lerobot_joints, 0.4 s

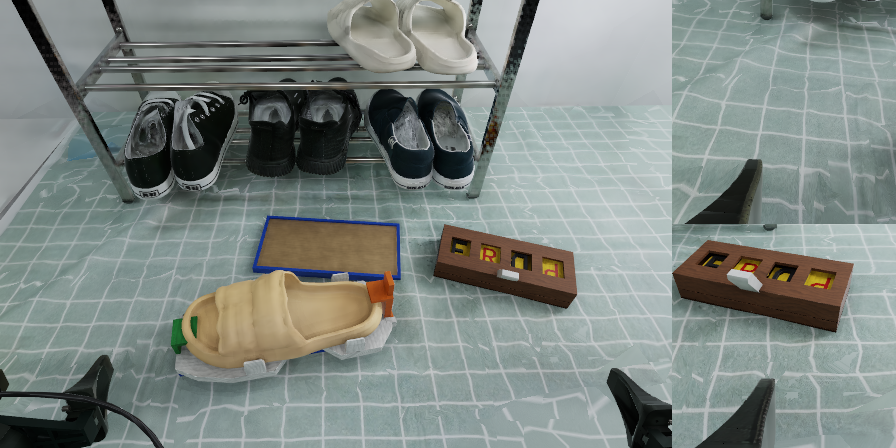R joints 4 0 2 -3 24 4, 172 -297 119, 91 1 -41, 1 -100 -1, 95. L joints 2 0 0 9 24 -18, 174 314 135, 91 9 -40, 12 -99 4, 95. Camera 2 35 527, 69 0 -72, -1 -100 0
{"right_j1.pos": 4.3, "right_j2.pos": 0.4, "right_j3.pos": 2.1, "right_j4.pos": -2.8, "right_j5.pos": 24.4, "right_j6.pos": 4.4, "right_grip.pos": 100, "left_j1.pos": 2.3, "left_j2.pos": 0.3, "left_j3.pos": 0.1, "left_j4.pos": 8.6, "left_j5.pos": 23.8, "left_j6.pos": -18.3, "left_grip.pos": 100}

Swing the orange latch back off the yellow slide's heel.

{"right_j1.pos": 8.9, "right_j2.pos": 13.6, "right_j3.pos": -8.6, "right_j4.pos": -2.0, "right_j5.pos": 29.0, "right_j6.pos": -2.5, "right_grip.pos": 43, "left_j1.pos": 1.2, "left_j2.pos": 9.3, "left_j3.pos": -5.1, "left_j4.pos": 9.4, "left_j5.pos": 27.9, "left_j6.pos": -10.7, "left_grip.pos": 58}
